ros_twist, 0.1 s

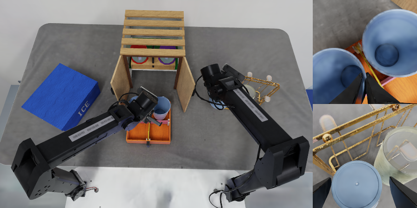R 383 -282 138, 43 -48 -76, -70 -71 6, 75. L 301 45 108, 49 -18 -85, -51 -85 -11, 5. Camera 1 1 855, 40 0 -92, 2 -100 1

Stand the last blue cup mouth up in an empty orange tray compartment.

right_twist: {linear: {x: 0.004, y: 0.001, z: 0.000}, angular: {x: 0.03, y: 0.06, z: 0.01}}
right_gripper: {position: 0.035}
left_twist: {linear: {x: -0.003, y: 0.003, z: 0.000}, angular: {x: 0.00, y: 0.00, z: 0.00}}
left_gripper: {position: 0.000}
